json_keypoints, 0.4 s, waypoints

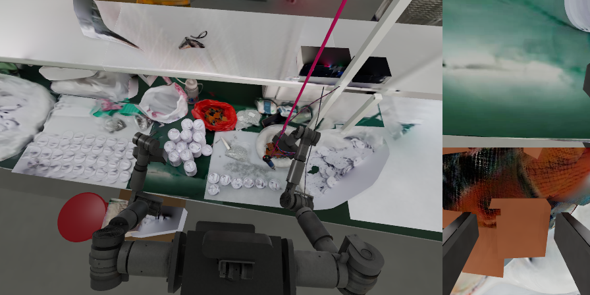R 580 -281 44, 8 5 -100, -71 -70 -10, 44. L 451 408 95, 0 -2 -100, -1 -100 2, 80. Camera 38 39 1289, 40 2 -92, 6 -100 1
{"right": {"points": [569.9, -287.4, 163.1, 602.5, -258.8, 46.7, 557.1, -303.4, 40.6]}, "left": {"points": [450.7, 409.9, 214.8, 449.9, 357.8, 95.7, 451.3, 457.8, 93.9]}}

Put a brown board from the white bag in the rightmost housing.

{"right": {"points": [567.4, -286.1, 158.5, 598.5, -256.7, 42.1, 553.1, -300.1, 36.1]}, "left": {"points": [450.8, 410.1, 214.9, 450.0, 357.9, 95.8, 451.4, 457.9, 94.0]}}
